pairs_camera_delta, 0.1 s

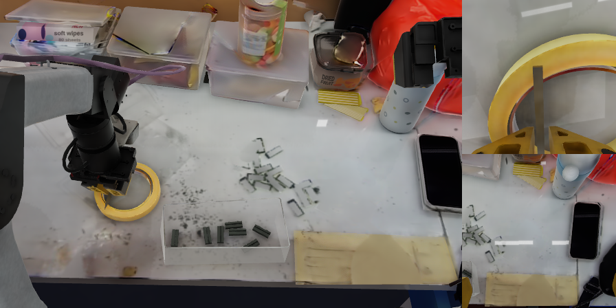R 259 -96 555, -2 10 99, 100 -2 2, 94. L -200 58 797, -2 60 80, 99 14 -8, 9. Camera 707, 2 -58 -82

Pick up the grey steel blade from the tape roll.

L: position x=+1 y=-5 z=+1 rotation rx=+0.9 ry=+0.1 rz=-0.1 grip=-1
